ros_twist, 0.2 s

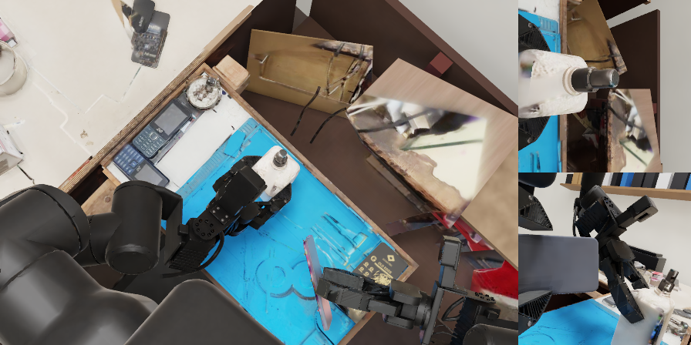R 230 -56 176, -47 87 -14, 31 0 -95, 71. L 308 130 100, 75 1 -66, 0 -100 0, 66. Camera 174 33 1129, 12 11 -99, 70 -72 0

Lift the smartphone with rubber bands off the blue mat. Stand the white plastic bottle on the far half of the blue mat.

right_twist: {linear: {x: 0.003, y: 0.001, z: 0.009}, angular: {x: 0.03, y: 0.01, z: -0.01}}
right_gripper: {position: 0.052}
left_twist: {linear: {x: -0.003, y: 0.002, z: -0.036}, angular: {x: 0.01, y: 0.01, z: 0.01}}
left_gripper: {position: 0.046}
